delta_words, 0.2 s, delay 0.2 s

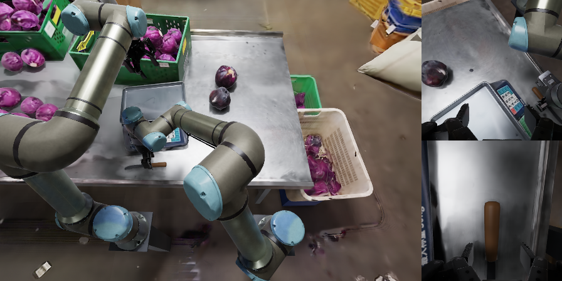R -288 984 428, 2 98 -19, 7 -19 -98, 64. L -239 640 668, 40 89 -22, -49 0 -87, 74. Camera 1032, 0 87 48, 100 0 0

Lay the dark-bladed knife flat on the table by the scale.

R up 24 away 1 tipaway 0 open 17 L right 0 tipaway 0 close 1
